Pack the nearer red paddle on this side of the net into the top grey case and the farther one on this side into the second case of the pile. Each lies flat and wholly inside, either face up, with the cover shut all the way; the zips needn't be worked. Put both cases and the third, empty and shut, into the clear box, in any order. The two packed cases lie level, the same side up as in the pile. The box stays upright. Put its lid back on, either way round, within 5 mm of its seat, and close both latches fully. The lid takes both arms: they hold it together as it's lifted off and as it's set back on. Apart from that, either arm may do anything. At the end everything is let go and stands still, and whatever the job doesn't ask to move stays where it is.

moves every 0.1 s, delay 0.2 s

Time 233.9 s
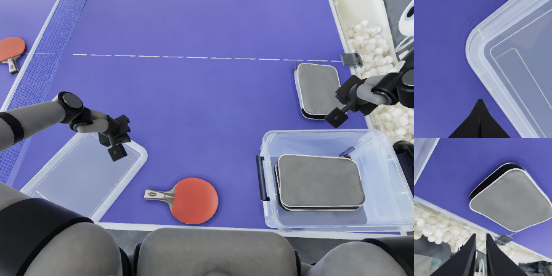C565 R609644346523592530431494572010e601560251 L432678328525597505410525463000e412570270

R502502519501494499491
R503501519502495499500
R500502514502496499500
R500502512501497500500
R501501511501497500500
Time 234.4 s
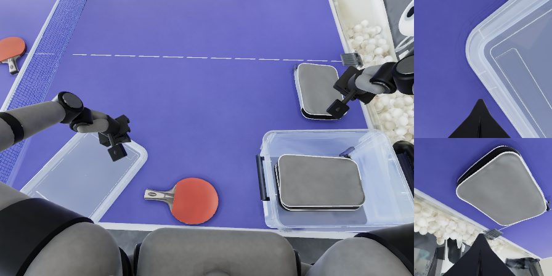C565 R611645355524591534425495566000e600563259 L432678328525597505410525463000e412570270

R501500509
R500501508501498500500
R500501508501497500500
R500501508
R500501506
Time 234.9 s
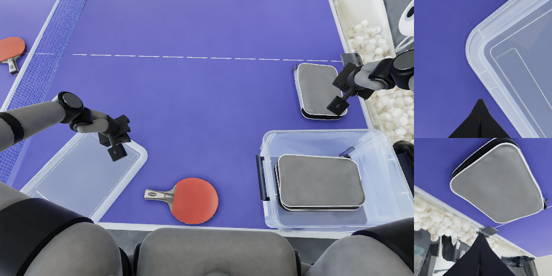C565 R612645359524590536423496563000e599565262 L432678328525597505410525463000e412570270

R499500504
hold
hold
hold
R502509510501495493500
R505518518501491486500
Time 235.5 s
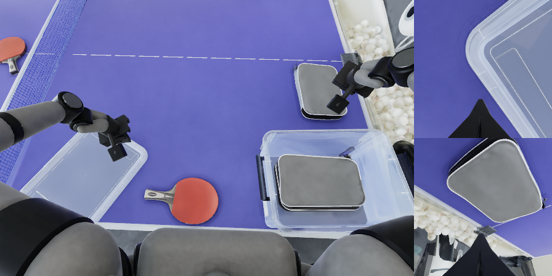C565 R612645361524590536422496562000e598566264 L432678328525597505410525463000e412570270

R501525522500490484500
R500524523500490484500
R501523523500490483500
R501524522500490484500
R501525522500490484500
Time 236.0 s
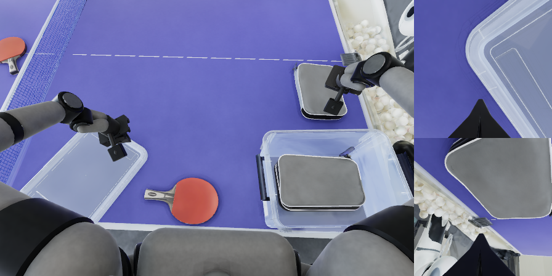C565 R616653370541582540415517550000e594572272 L432678328525597505410525463000e412570270

R501525521500490484500
R500525522500489484500
R499525522500489484500
R499526521500490484500
R498527521500491485500
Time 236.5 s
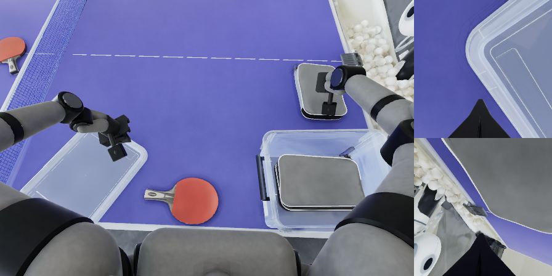C565 R620665381558566549418547533000e584585284 L432678328525597505410525463000e412570270

R495528514500494492500
R492529506500497498500
R494524503
R497519501500499499500
R496512501
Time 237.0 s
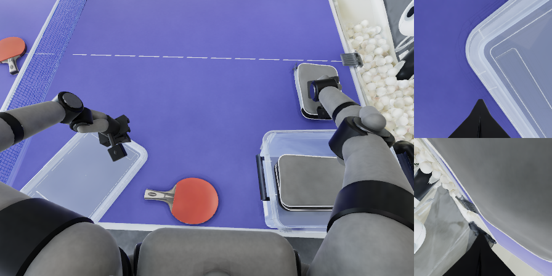C565 R621677387562557554424559527000e572596292 L432678328525597505410525463000e412570270

R495511501
R498509501
R500509499
R499511498
R497507500e508507495
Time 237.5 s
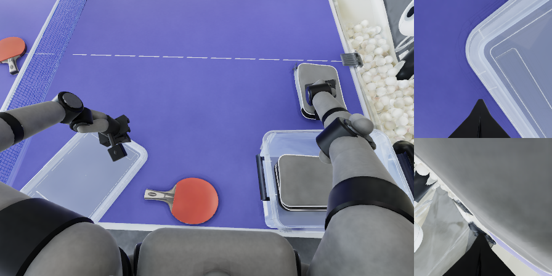C565 R621681387563556554425560527000e570601293 L432678328525597505410525463000e412570270

R500505499501499500500
R505502497
R504502497
R502502498
R502501498
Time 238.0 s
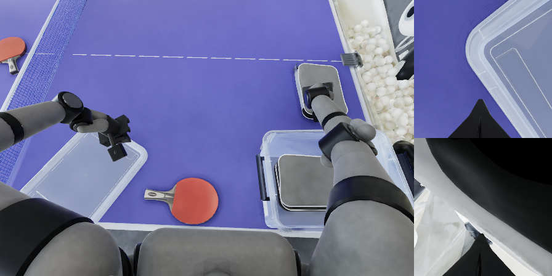C565 R619683388561556556423559525000e572603292 L432678328525597505410525463000e412570270

R502502498
R502501499
R501502499
hold
hold
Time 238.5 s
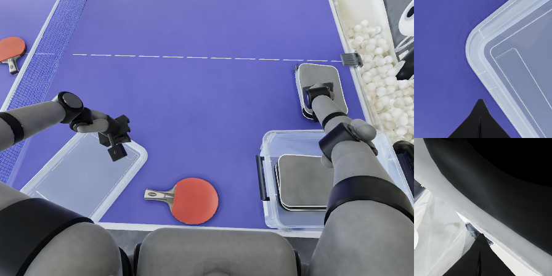C565 R620683387562556555423559526000e572603292 L432678328525597505410525463000e412570270

hold
R500502499
R501503499
R500503499
R500503499
R499503499
R500503499
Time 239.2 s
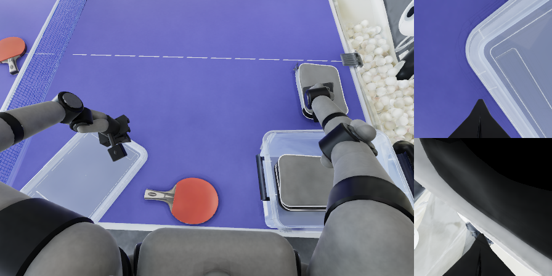C565 R620683388562556556423559526000e572603292 L432678328525597505410525463000e412570270

R499503499
R499503499
R499503499
R499502499
R500503499
R500503499
R500502499
R500503499
R500503499
R495506497498501501500
R489509495497501502500
R476510490491501506500
R465510486486501511500
R458509483485501513500
R453509484486500512500
R461508487489500509500
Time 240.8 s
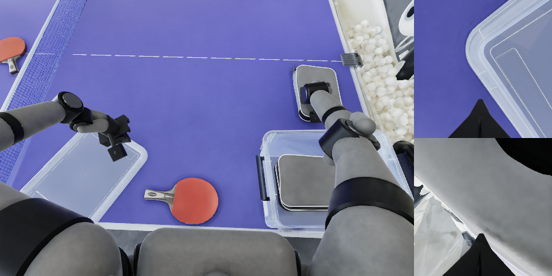C565 R614684384560564547421557523000e571600293 L432678328525597505410525463000e412570270

R461508487489500509500
R456509484487500510500
R457508487489500509500
R454508487489500508500
R451508485488501509500
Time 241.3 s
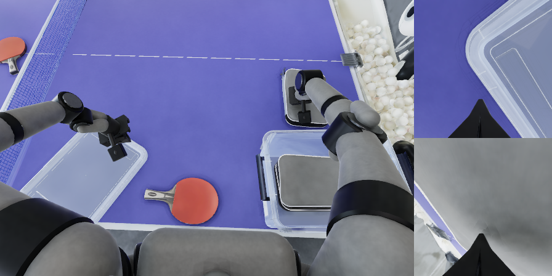C565 R600684378553578533415550516000e569595293 L432678328525597505410525463000e412570270

R455508487489500508500
R456508486492500507500
R456507483493501506500
R460507484494501506500
R500500500500500500500
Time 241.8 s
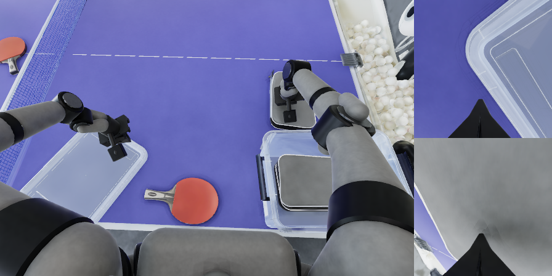C565 R586684375548585522412546512000e564593296 L432678328525597505410525463000e412570270

R500500500500500500500
R504502495
R499501494
R499501498
R486504495497499504540
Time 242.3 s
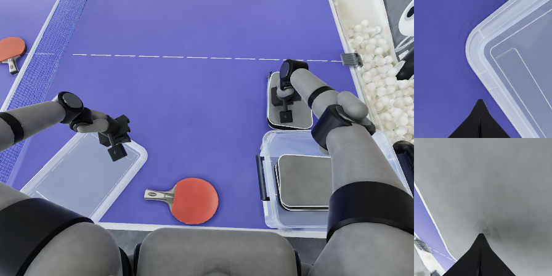C565 R583684373548585519412546514000e564592296 L432678328525597505410525463000e412570270

R473506491494497507540
R459508486495499508540
R446512482497500508523
R451514483497499507511
R500500500500500500500
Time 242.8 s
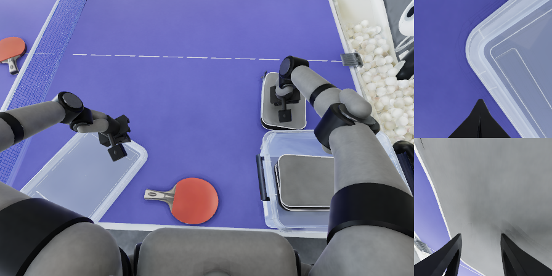C565 R580682373548586518412546513043e565591296 L432678328525597505410525463000e412570270

R500500500500500500500
R508501500
R503502497
R502502499
hold
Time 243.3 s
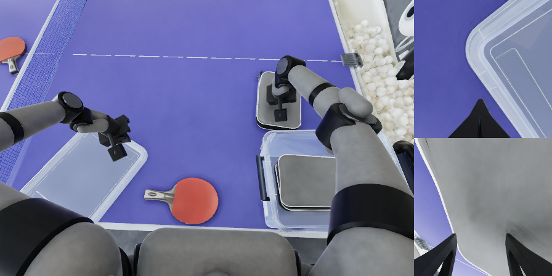C565 R578681373548586518412545516049e565590295 L432678328525597505410525463000e412570270

R497509496497497503500
R492516493495495506500
R479516487496498505500
R465515481497501504500
R465515480496500505500
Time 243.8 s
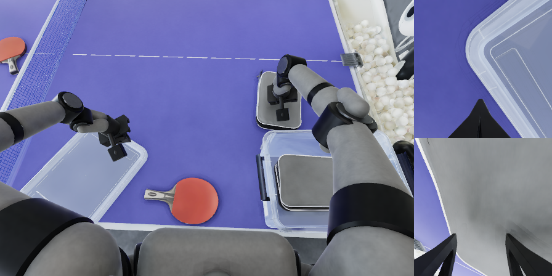C565 R578682373546587518411544513049e564590296 L432678328525597505410525463000e412570270

R459515479497499506500
R455515477497501505500
R454515477496500505500
R454515477497499505500
R500500500500500500500
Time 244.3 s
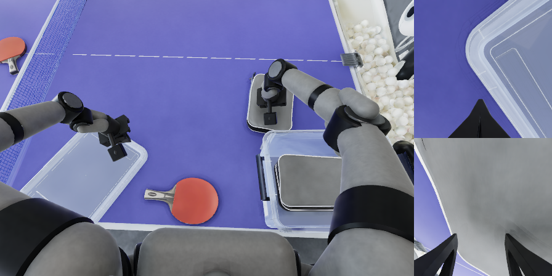C565 R568682370547587518412544517048e568589294 L432678328525597505410525463000e412570270

R500500500500500500500
R512501502501503500500
R504502497
R501501498
R501501498
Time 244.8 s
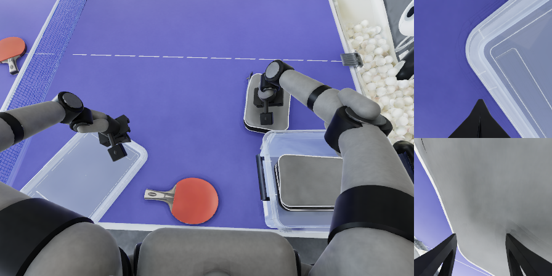C565 R566681370547586519412544520049e568589294 L432678328525597505410525463000e412570270

R490508491496498503500
R478515483494495505500
R467515479495497505500
R458514475496499505500
R459514477496499504500
R459513477497499504500
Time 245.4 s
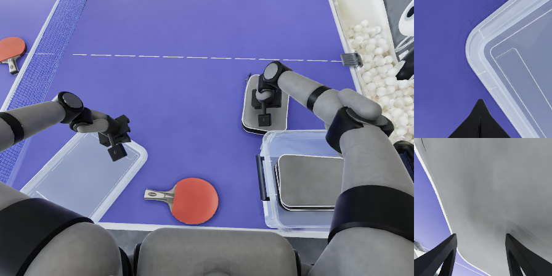C565 R562682367546587518412543519049e569589293 L432678328525597505410525463000e412570270

R457513475497500504500
R456513475496499505500
R457513476497499504500
R456513474497500504500
R457513475496499504500
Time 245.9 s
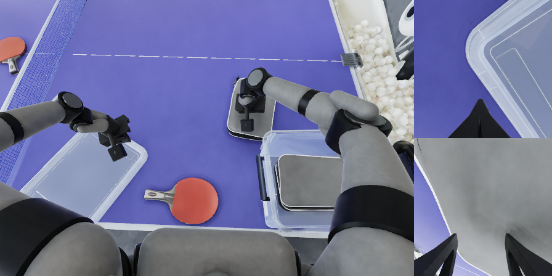C565 R548682363546587518412542522048e568590293 L432678328525597505410525463000e412570270

R456513474496499504500
R456513473497500504500
R459513474497499504500
R457513473497499504500
R457513472497500503500
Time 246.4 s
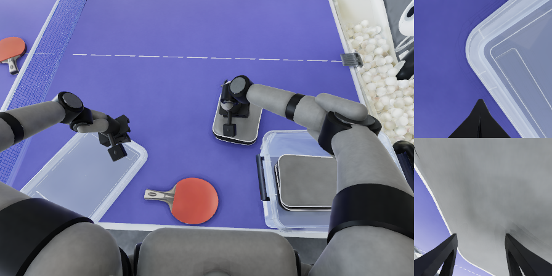C565 R533682358545587518412540526048e566592294 L432678328525597505410525463000e412570270

R460513473496499503500
R500500500500500500500
R500500500500500500500
R507500502
R503501500
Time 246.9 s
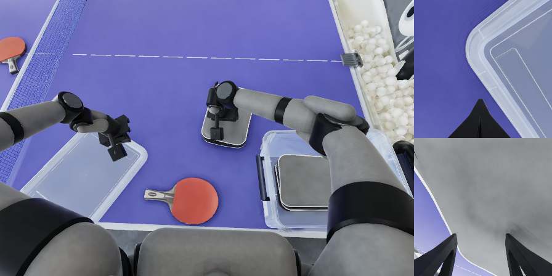C565 R524682355545588518412539527049e563594295 L432678328525597505410525463000e412570270

R503500500
R503500500
R503498500500501499476
R503496500500500499476
R501495501500500500462
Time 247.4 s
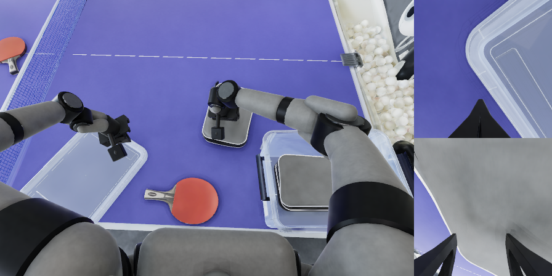C565 R525682355545587518413540528044e563594295 L432678328525597505410525463000e412570270

R500493503501500501477
R496496507502499503491e496489502
R493499509503498505500e494490502
R491500512504499506500
R491499510503499505500
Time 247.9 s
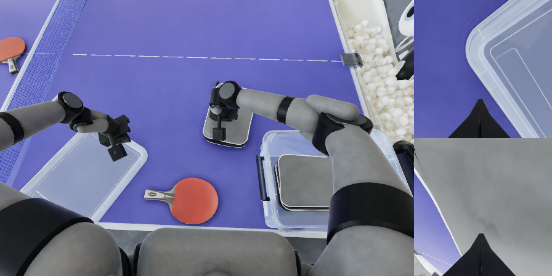C565 R525683355545588518412539528000e563593295 L432678328525597505410525463000e412570270

R494498508503499503500
R496500506
R496502504
R497504504
R497504504
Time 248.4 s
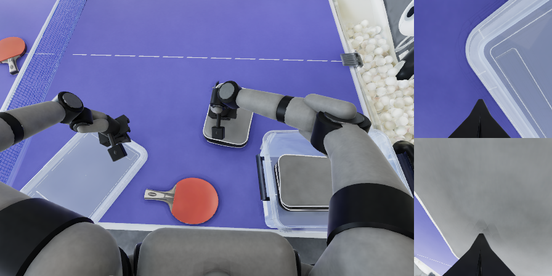C565 R524684357541589521410534528000e562593295 L432678328525597505410525463000e412570270

R497503503
R497503501
R497503500
R498503500
R498502501
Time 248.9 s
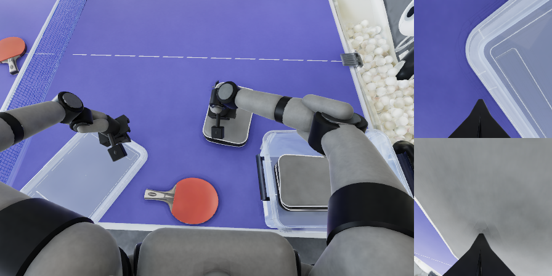C565 R523684358541588522411534528000e562593295 L432678328525597505410525463000e412570270

R497503500
R497502500
R498502500
R497502500
R497502500
R497502500
R497502500
R497502500
R493503497
R488503495
R477504487
R468504480
R457504474498497502500
R456504472497497502500
R459505473498498502500
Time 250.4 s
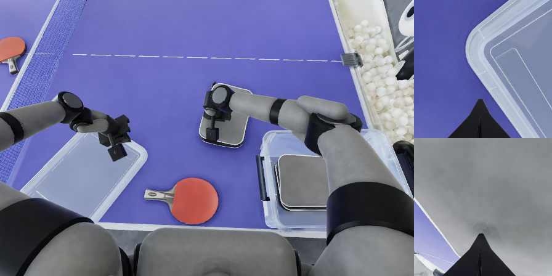C565 R516684355542588523411535531000e559594296 L432678328525597505410525463000e412570270

R460505473498499502500e479500503
R472505480498498502500e483495502
R500500500500500500500
R500500500500500500500
R507501503
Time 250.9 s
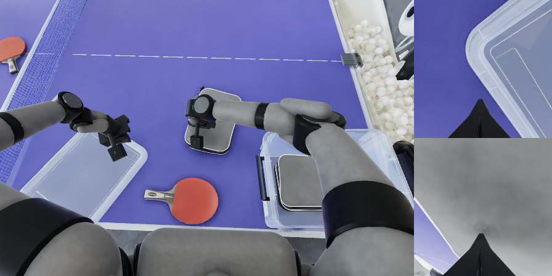C565 R506684349543587523411535531000e554595296 L432678328525597505410525463000e412570270

R506501502
R506501502
R505501502e507506499
R505502502499499502500
R506504500498498503500e502493500
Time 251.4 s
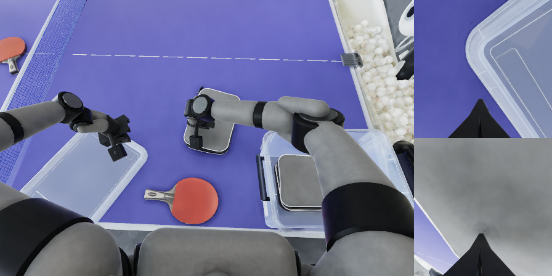C565 R506684350542588523411534531000e553594297 L432678328525597505410525463000e412570270

R493503493498498502500e493491501
R481502486
R475503482 L509490506500504500500
R471504480498498502500 L518479512499508500500
R470503480498498502500 L524471518499511500500
